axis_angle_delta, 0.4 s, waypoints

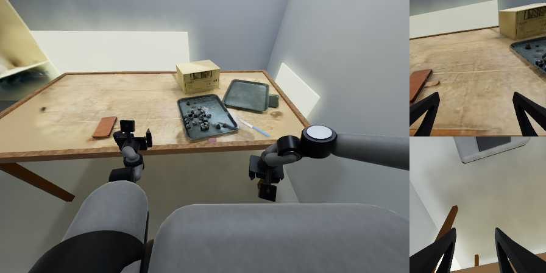R 302 -140 74, 0 -1 -100, 28 96 -1, 46. L 502 355 131, 98 15 -12, 13 -98 -15, 89. Base. Camera 64 62 550, 69 0 -72, 0 -100 0

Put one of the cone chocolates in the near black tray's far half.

right position: 0.0 0.0 0.0; rotation: -0.26 0.87 -0.42 0.1; gripper: 4.6
left position: 0.0 0.0 0.0; rotation: 0.65 0.02 0.76 0.3
base: 1.9 0.4 0.0
